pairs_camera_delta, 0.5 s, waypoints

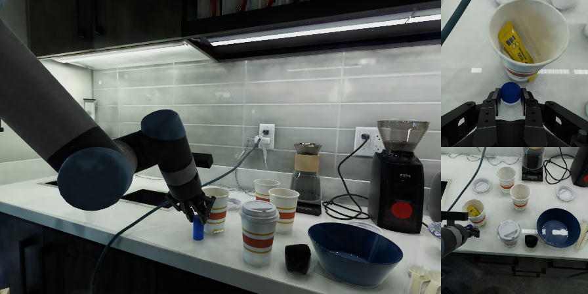R -62 185 591, 17 80 57, 93 6 -37, 27. Camera 308, 3 -99 -10

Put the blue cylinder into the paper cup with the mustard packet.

position x=-6 y=-91 z=-16 rotation rx=-11.7 ry=-17.6 rz=-5.1 grip=-27
